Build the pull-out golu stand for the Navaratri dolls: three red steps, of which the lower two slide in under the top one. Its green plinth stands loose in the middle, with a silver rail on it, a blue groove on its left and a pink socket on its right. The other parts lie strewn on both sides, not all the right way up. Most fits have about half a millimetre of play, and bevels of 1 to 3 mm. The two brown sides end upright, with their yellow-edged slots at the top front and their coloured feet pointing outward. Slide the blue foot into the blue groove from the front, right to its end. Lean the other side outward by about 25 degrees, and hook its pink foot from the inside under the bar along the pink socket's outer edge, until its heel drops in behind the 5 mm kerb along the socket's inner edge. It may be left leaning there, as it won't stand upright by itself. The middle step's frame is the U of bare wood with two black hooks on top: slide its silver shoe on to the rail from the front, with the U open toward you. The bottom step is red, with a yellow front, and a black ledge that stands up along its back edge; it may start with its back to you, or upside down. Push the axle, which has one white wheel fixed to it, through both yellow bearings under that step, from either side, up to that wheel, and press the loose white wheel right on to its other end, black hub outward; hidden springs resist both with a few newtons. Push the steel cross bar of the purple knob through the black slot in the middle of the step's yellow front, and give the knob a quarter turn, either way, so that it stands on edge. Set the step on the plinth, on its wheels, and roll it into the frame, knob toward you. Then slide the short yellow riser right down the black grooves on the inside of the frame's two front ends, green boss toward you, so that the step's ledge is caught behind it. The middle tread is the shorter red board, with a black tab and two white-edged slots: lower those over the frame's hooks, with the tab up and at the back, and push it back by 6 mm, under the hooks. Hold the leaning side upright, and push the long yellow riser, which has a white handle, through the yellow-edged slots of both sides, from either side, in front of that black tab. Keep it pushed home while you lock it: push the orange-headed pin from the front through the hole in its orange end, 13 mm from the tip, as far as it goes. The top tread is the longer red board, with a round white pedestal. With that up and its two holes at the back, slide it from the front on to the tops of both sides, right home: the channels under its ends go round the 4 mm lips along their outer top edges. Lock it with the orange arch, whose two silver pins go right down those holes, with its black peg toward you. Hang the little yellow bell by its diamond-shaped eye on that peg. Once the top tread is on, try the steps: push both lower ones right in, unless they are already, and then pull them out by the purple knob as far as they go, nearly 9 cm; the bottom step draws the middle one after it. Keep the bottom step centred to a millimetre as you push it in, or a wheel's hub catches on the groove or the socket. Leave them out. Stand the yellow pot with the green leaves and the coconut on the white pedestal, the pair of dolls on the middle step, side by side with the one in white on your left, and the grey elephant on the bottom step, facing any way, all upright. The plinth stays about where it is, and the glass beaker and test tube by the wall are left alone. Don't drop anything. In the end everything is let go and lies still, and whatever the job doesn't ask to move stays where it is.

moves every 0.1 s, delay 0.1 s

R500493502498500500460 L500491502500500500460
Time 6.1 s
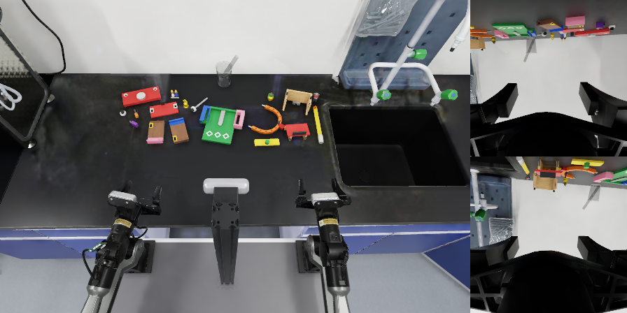C561 R572710345500511599400506499087 L434716342519525595402498520086

R499485504496500500460 L501483504499500500460
R498469511493500500469 L502467510498500500469
R497453518493499500488 L503453515498500500488
R495445530491498500500 L505443524498500501500
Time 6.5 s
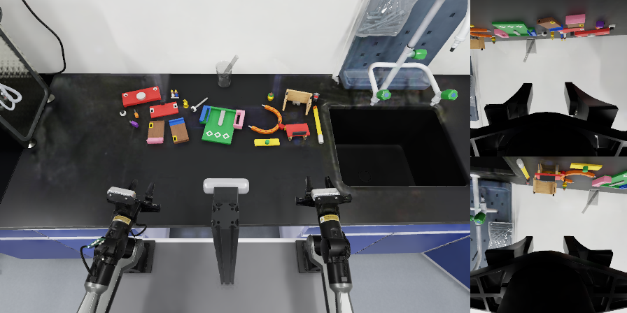C561 R571704347500518598400506498041 L435709344519528594402499520041

R492445539489497499500 L506440530497500501500
R489456542489495499500 L508450534496501502500
R487466542490494499500 L509460535495502502500
R486474540491493499500 L510468535495503503500
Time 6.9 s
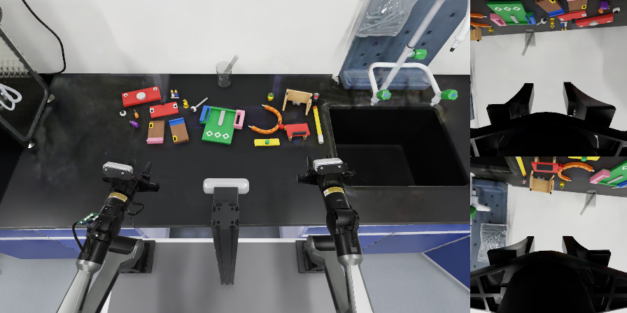C561 R569691359496531595400506494040 L437693354518533593402498520040

R482480540492491499500 L513474536494506503500
R480483540493489500500 L516478537494507502500
R479484540493489500500 L518481538494508502500
R477485539495488500500 L520484538495509501500
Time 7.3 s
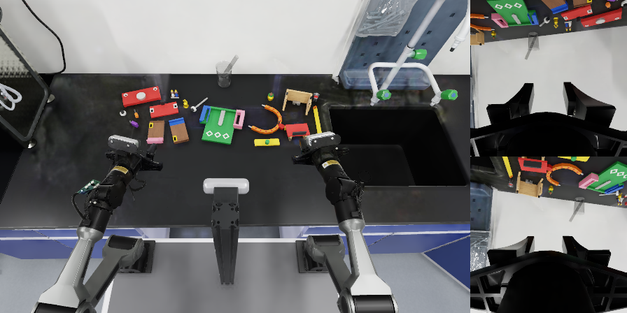C561 R563688370487541590402506483040 L440688365522541589403497525040

R475487537496488502500 L520486538496510501500
R473487536497487502500 L521487538497511501500
R472487535498486503500 L521488537498511499500
R470487535499486503500 L522487537499512498500
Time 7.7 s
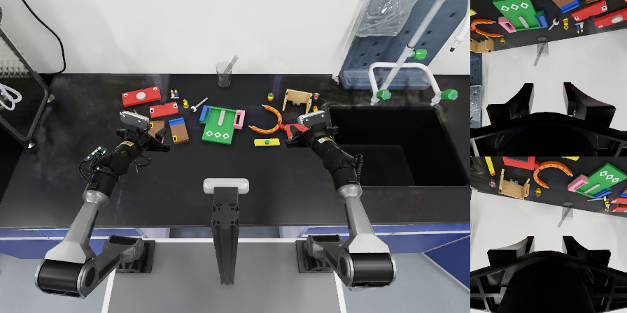C561 R556689385476549584405504470040 L447687381530549582407497536040

R469487533501485504500 L522487536500512497500
R469486532502485505500 L523487535502512497500
R470485529503486505500 L522486531503512496500
R473483525504487505500 L521484526504511496500
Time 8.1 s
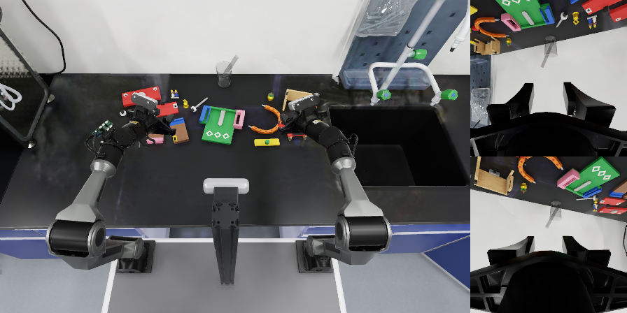C561 R549691398465550579409502458040 L451689396538551577411498545040

R478481514504490505500 L517482513504509496500
R479480509504490505500 L516480508504509495500
R479478506504491505500 L515479506504508495500
R478477506505490506500 L516478505504508494500
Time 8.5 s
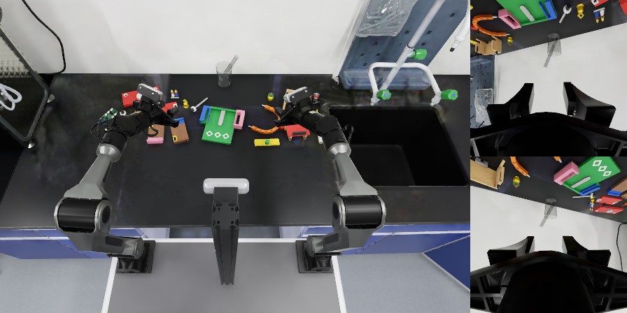C561 R546693405460550577412501453040 L453691404542550576413498550040

R479477503505491506500 L516477503505508494500
R480476501504491506500 L516476500505508495500
R481474499504492506500 L516475498505508495500
R481474498504491506500 L516474496505508494500
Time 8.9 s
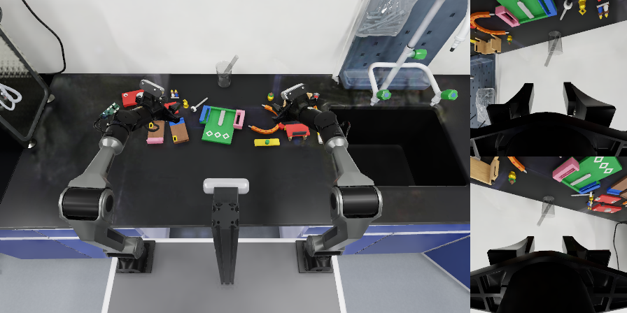C561 R545694409457549576413501451040 L454692409544549575414498552040

R480474497505491506500 L516473495504508494500
R480473496505491506500 L516472495505508494500
R482472495505492506500 L516471493505507494500
R483470492505493506500 L515471490505507494500
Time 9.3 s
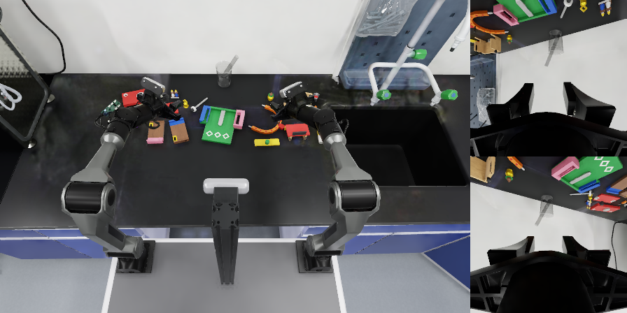C561 R544695412455548576414501449040 L454693412545548575415498553040

R483470490504493506500 L515470488504507494500
R483470489504493506500 L515470487504506494500
R484470489504493506500 L515470486504506494500
R484471489504493506500 L515470486504506494500
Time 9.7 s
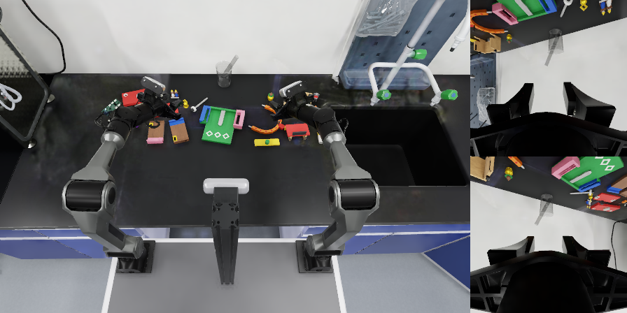C561 R543694412455547576414501448040 L454692412546548575415498553040

R486474489504494505500 L512473487504506495500
R490481491503496503500 L509480490503504497500
R494490494501497502500 L506490494501503499500
R497497498 L503497497
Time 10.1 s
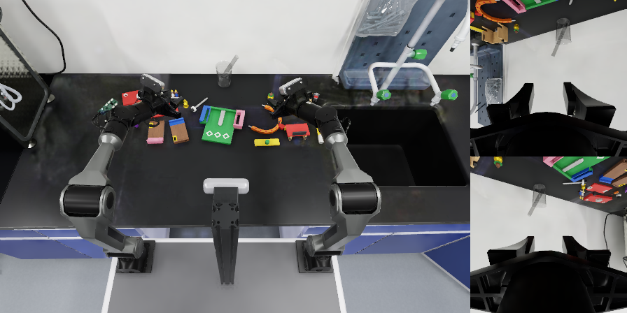C561 R540688410449543575417499444040 L457686410551543574418500557040

hold
L500502500
R502501501 L499502500
R502501501
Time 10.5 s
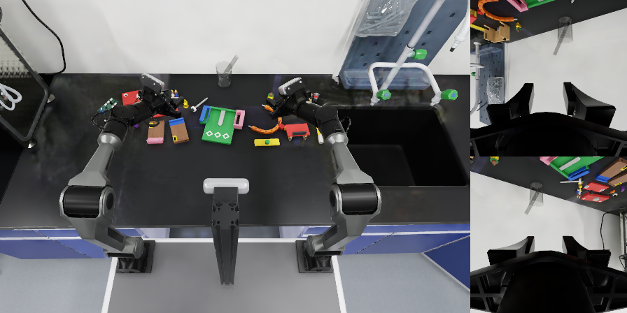C561 R539687409448542574418499443040 L458685409552543574418500557040

R502501501
R501501501
hold
hold
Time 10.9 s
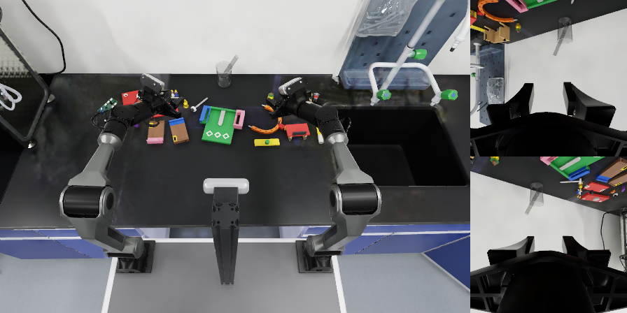C561 R539687409448542574418498443040 L458685409552544574418500557040

hold
R498503508500502500540
R495504515500504500540
R486510524500504501531
R479516529499504501511
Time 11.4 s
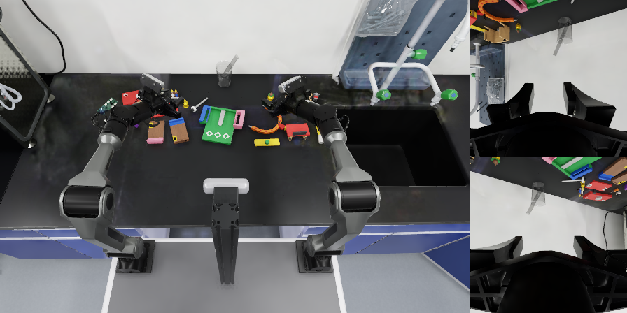C561 R538688412449542575417498445079 L458685409552544574418500557040

R480516524
R479517522499503500500
R477518521499503500500
R475520522499503500500
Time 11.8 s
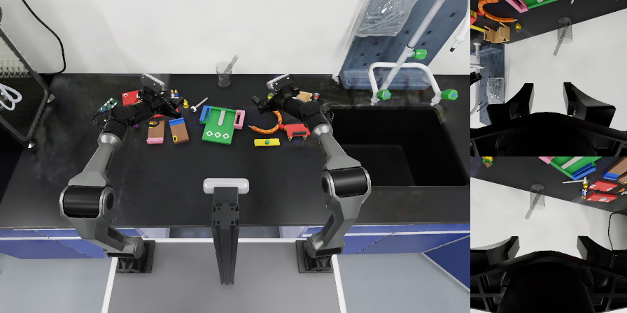C561 R530696421451544575415495447085 L458685409552544574418500557040

R473522520499503499500
R471522517500503499500
R472521516500503498500
R472520513501502498500
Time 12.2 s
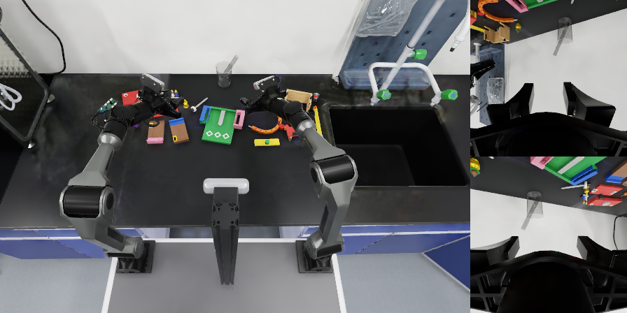C561 R520706427453547575414492450085 L458685409552544574418500557040

R471520512501502497500
R471518510501502497500
R469517508502502497500
R469516505503502497500
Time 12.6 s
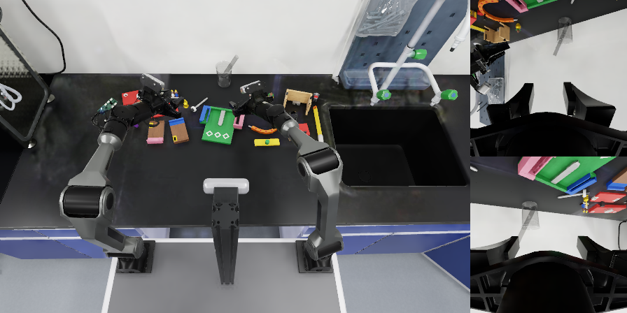C561 R511718431456550574412491453085 L458685409552544574418500557040

R469515505504502496500
R468513503504502496500
R467511501505501495500
R467509500505501495500
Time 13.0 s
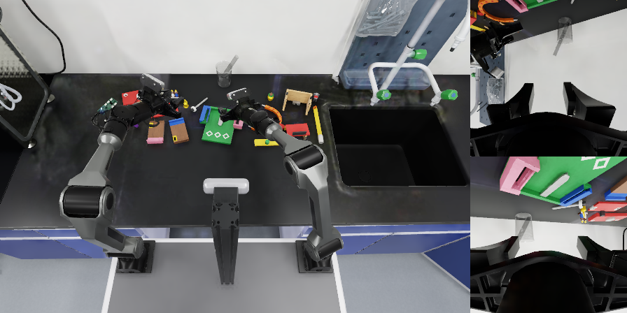C561 R500729432459552575410492457085 L458685409552544574418500557040

R465507497506501496500
R464504496507501497500
R464502495508501497500
R462499493509501497500
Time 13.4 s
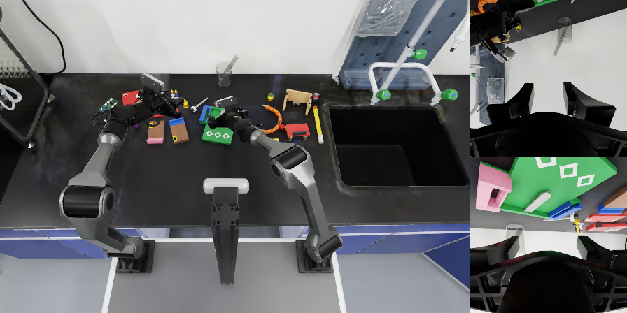C561 R489739431463554576409493460085 L458685409552544574418500557040

R463495492509500496500
R466490492510500496500
R476484495509499497500
R480480496510499497500
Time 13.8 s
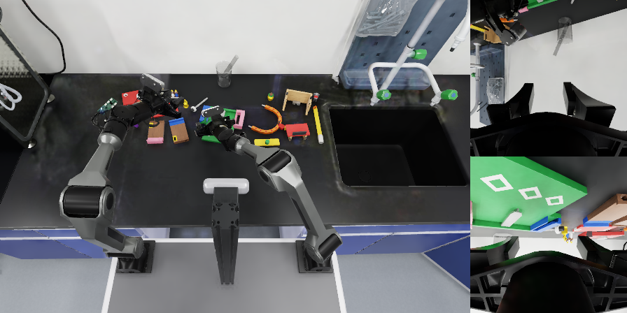C561 R478746427465553577408495462085 L458685409552544574418500557040

R483478497510500498500
R483476497510500498500
R484475497510499498500
R486474498510499498500
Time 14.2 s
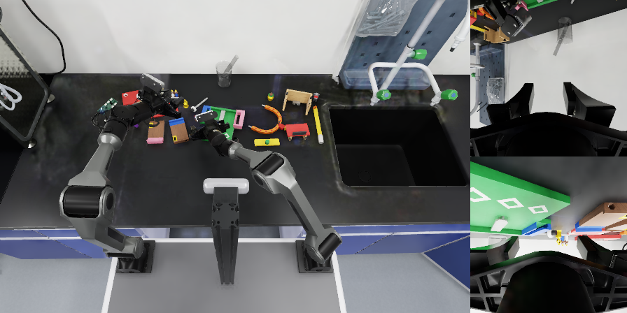C561 R473749425466552579407496463085 L458685409552544574418500557040

R491472501510499498500
R492471501510499498500
R491470501510499498500
R490470500510498498500
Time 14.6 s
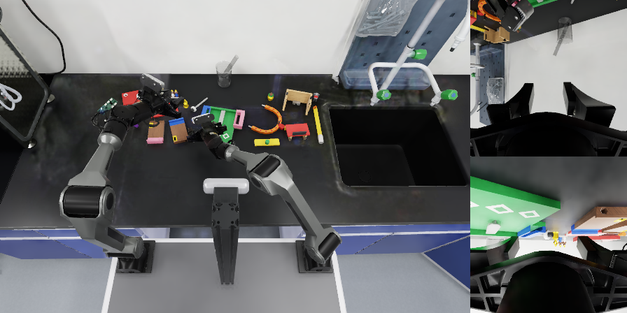C561 R472750424468551580407496465085 L458685409552544574418500557040

R488471499510498498500
R490470500509498498500
R493469501509498498500
R496468502509498498500
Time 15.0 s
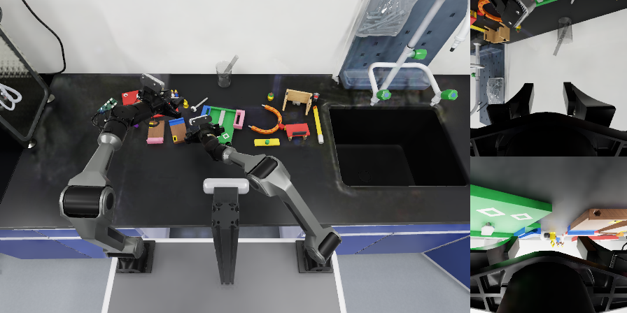C561 R469751423468551580406495465085 L458685409552544574418500557040

R497468503510498497500
R497468503510498497500
R496468503510497497500
R496471502508497498500
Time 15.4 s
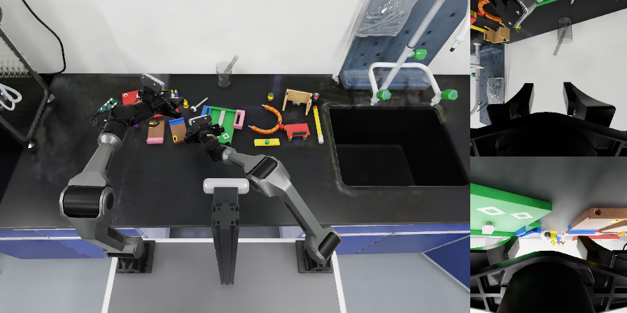C561 R469749424468549581406498465085 L458685409552544574418500557040

R497477501506498499500
R499487501504499499500
R500497500
hold
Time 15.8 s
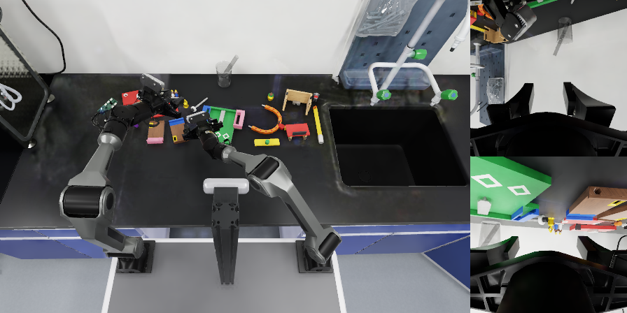C561 R468742424467544583407501463085 L458685409552544574418500557040

R501502500
R501503500
R501503500
R501503500
R501503500
R501503500
R501502500
R501502500
R501502500
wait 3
R494503496
R487505491500501501500
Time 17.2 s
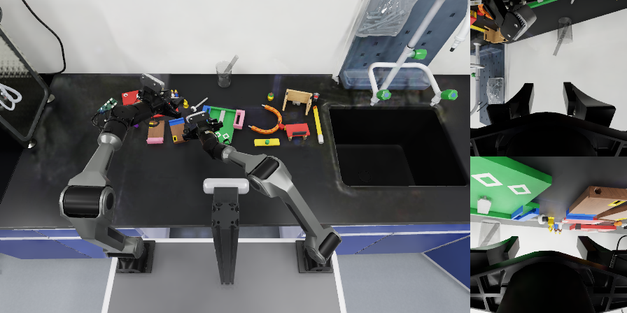C561 R468743424467544583407501463085 L458685409552544574418500557040

R475506484503502503500
R465504480505503504500
R464500481506503505500
R465503482507503505500
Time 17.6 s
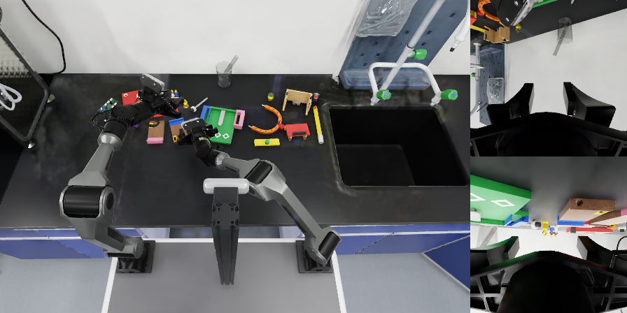C561 R460747418469542585406501466085 L458685409552544574418500557040

R466507484507504506500
R478504491505503504500
R486507497503502502500
R491508503503501501500
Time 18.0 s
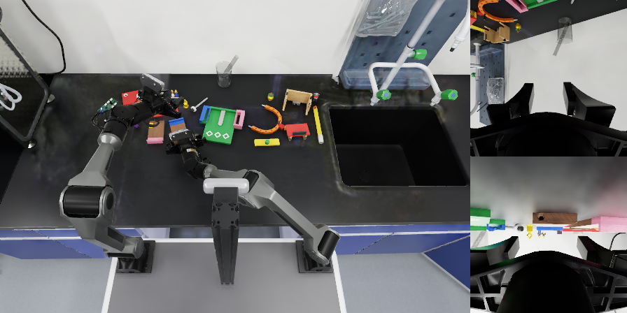C561 R451752414470537588405499468085 L458685409552544574418500557040

R494509511503500501500
R495512515
R495509515
R495505515
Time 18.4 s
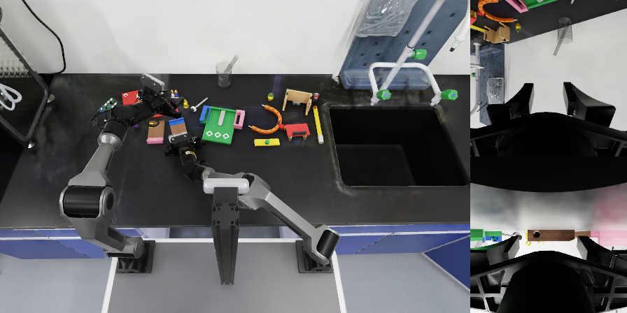C561 R451759417471536589405499470085 L458685409552544574418500557040

R494501511
R495501508
R495501504
R496501503
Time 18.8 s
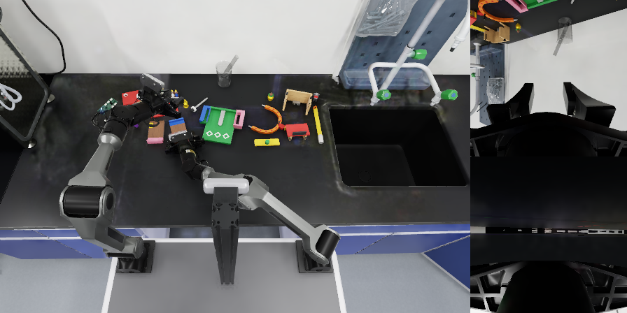C561 R450759420472535589405499470085 L458685409552544574418500557040

R497500501
R497499499500499501500
R497500499500499501460
R497500499500499501460
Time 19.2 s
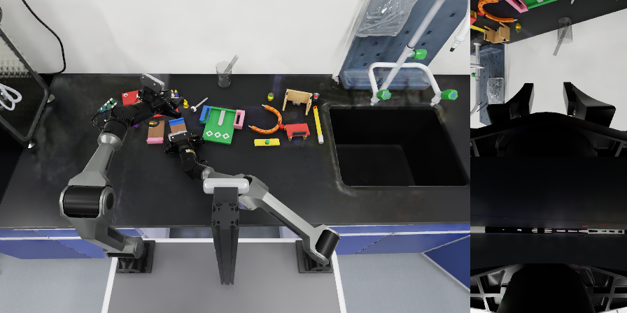C561 R450759420472534590405499470071 L458685409552544574418500557040

R496500499500498501460
R496500499500498501460
R496500499500498501460
R496500499500498501460
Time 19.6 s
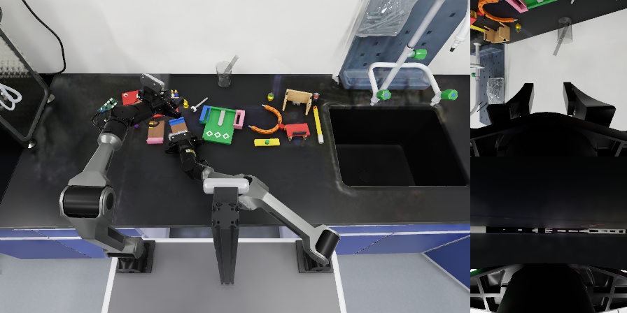C561 R450759420472534590404499471064 L458685409552544574418500557040

R497493499
R497487499
R497481499
R497474499
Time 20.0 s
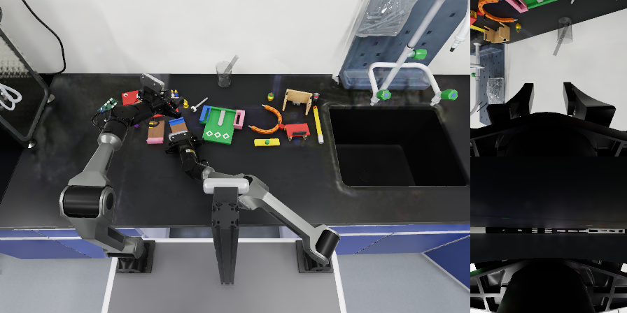C561 R450759419471535589405498470064 L458685409552544574418500557040

R498475500
R498478501
R497481501
R498484501
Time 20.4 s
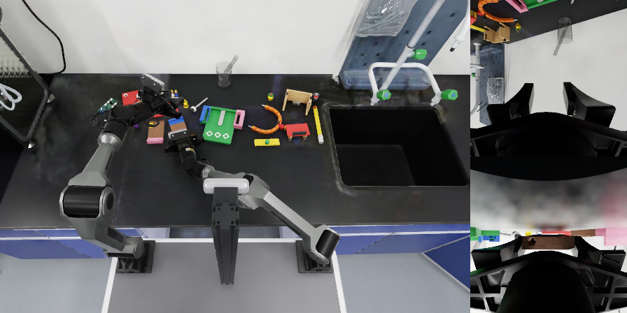C561 R450756419471536589405498470064 L458685409552544574418500557040

R498485501
R497484501
R497486502
R498489501
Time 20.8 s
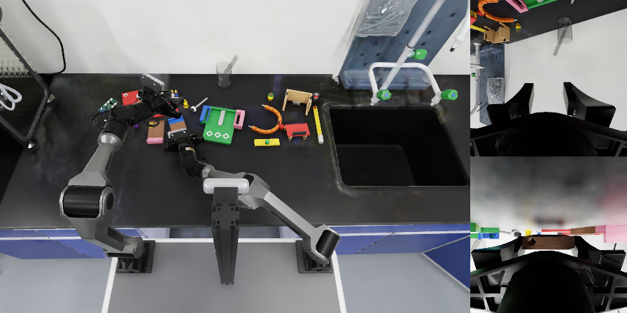C561 R450754419471535589405499469064 L458685409552544574418500557040

R499493501
R499495501
R499498501
hold
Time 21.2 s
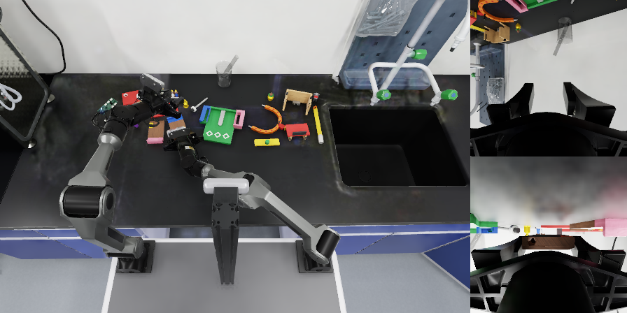C561 R449753419470535589405498469064 L458685409552544574418500557040

hold
hold
R501503500
R501502500
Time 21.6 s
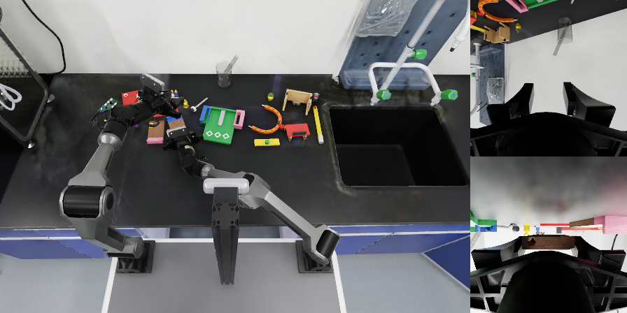C561 R449752419470534589405498469064 L458685409552544574418500557040

R502494507500499501490 L498503504501499503488
R503485514502497501490 L496507508502498506488
R508480526502492501490 L490511514504496511494
R512476534501488500490 L486515518505495515500
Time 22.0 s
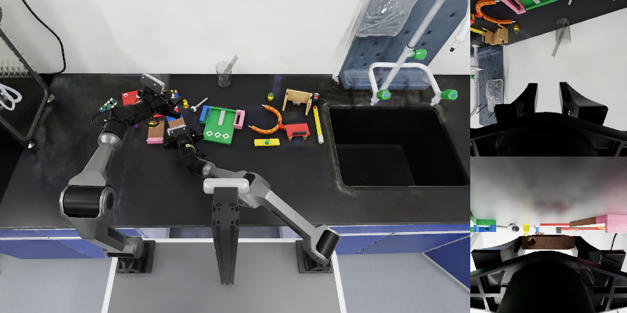C561 R449751423467534588406497466064 L456687410549545575417496556029

R511478530501489500490 L488513516504496513500
R517483528500488498490 L488511516505496514500
R519486526499486497490 L487509517506495516500
R518488521499486497490 L487506517507495516500
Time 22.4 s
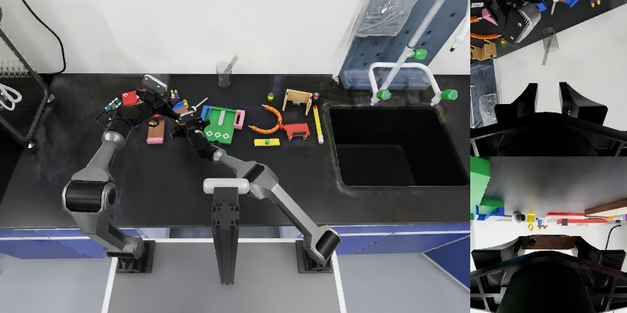C561 R455745433455535583412498453064 L452692415539549578417482553029

R520480519500488498490 L486505517508495515500
R521473515500490500490 L486503517508495515500
R519467513500490501490 L486503517509496516500
R519462510501491502490 L486503516509496517500
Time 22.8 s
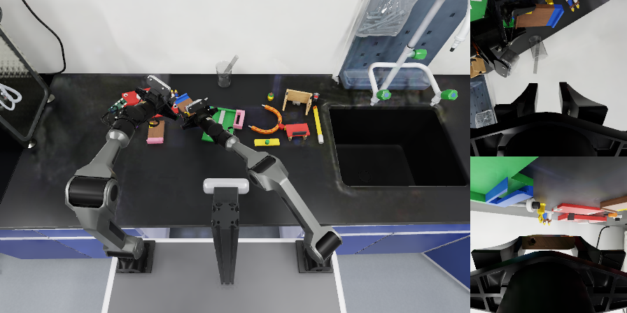C561 R461740440447535577418501443064 L449695418530550581419469550029

R519460509502493503490 L486501515510497517500
R519460507502494503490 L487500514510497518500
R519460505502495504490 L488498514511497518500
R519460503501495504490 L490496514511497517500
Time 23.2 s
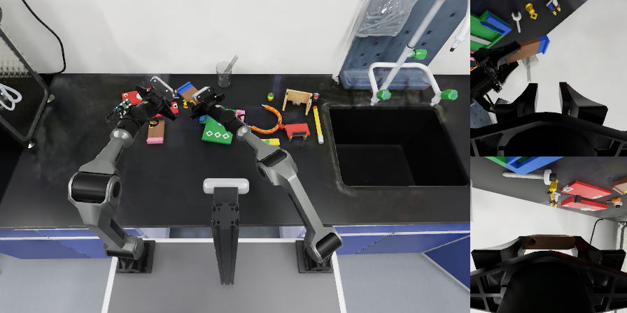C561 R469725444440532574424505436064 L446698422521548585426451546029

R519460502501496505490 L490493513512498517500
R519459500500496505490 L492491513513498518500
R519459499501496505490 L493489512514499518500
R519460498501496505490 L494487512514499518500
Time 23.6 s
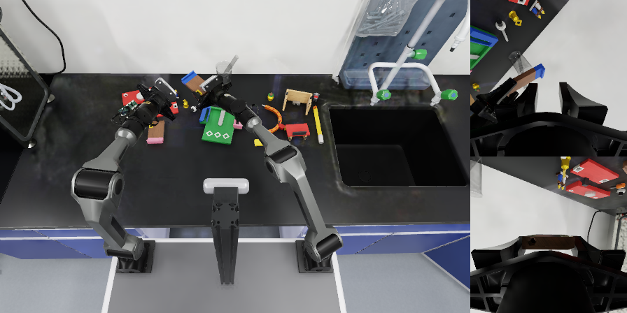C561 R476712446436528572427510432064 L444699426514544589434437541029

R520461497501496505490 L496485511515500517500
R521461496501496505490 L498482511516501516500
R521462495501496505490 L500480511517501515500
R521461493501496505490 L504477510518502516500
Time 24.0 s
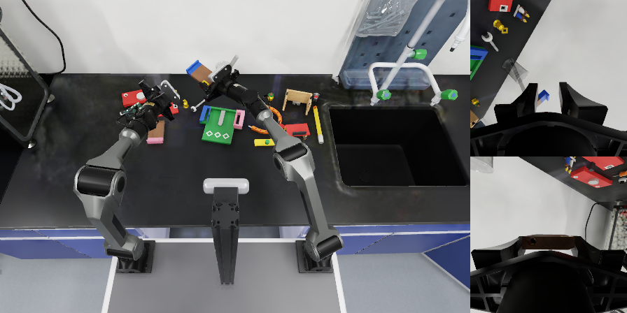C561 R483699446433524570431513429064 L443699428509538592447424537029

R520462490501496505490 L507475510519503516500
R517467490500496505490 L508474508519504515500
R518471490500496504490 L512471508521505516500
R519473489499496504490 L517469507523507517500
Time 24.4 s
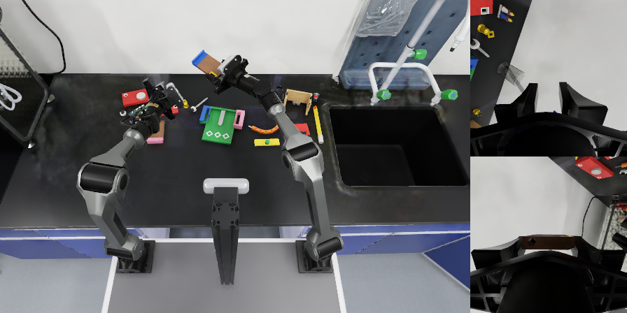C561 R489688444430522568434518427064 L445698430508531595458415531029

R518480490498496504490 L523466505525509517500
R515484492498497505490 L528465503526510517500
R507492495497498506490 L533464500527512516500
R501498498496499507490 L537463498527513515500
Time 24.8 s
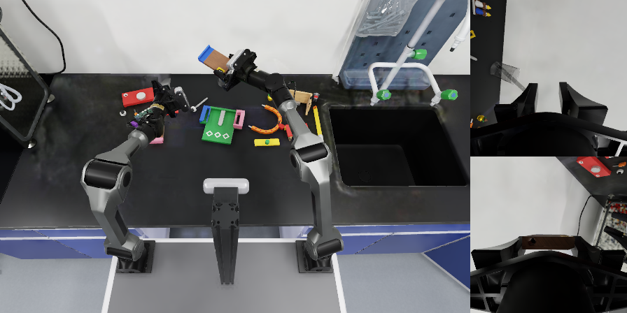C561 R496680441428522566438523425064 L451695433514516598477405519029

R497501499495499507490 L541460495528515514500
R497502500494500508490 L545457494529516513500
R497501500494500508490 L535461493524512508500
R497500501494501509490 L535462492523512506500
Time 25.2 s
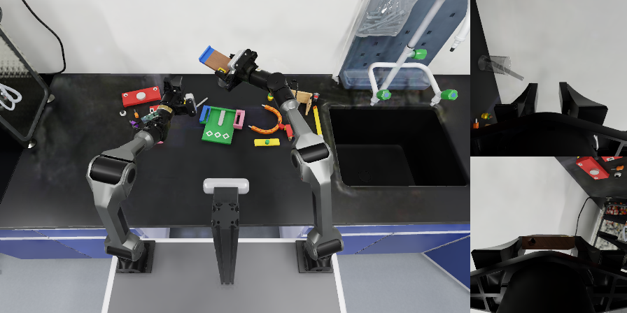C561 R496681440428523565439524424064 L461693433526503596493400504029

R497500501495501508490 L534463492522512505500
R498500501496500507490 L530464492520511503500
R498500501497500505490 L529464492519511502500
R499501501498500503490 L527464492518510501500
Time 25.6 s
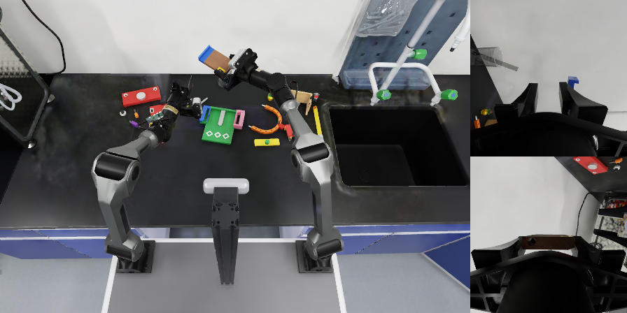C561 R496680440426521565438517424064 L468691434534496594500400496029

R500502501 L526464492517509500500
L524465492516508499500
L519466491515507499500
L517467492514507498500
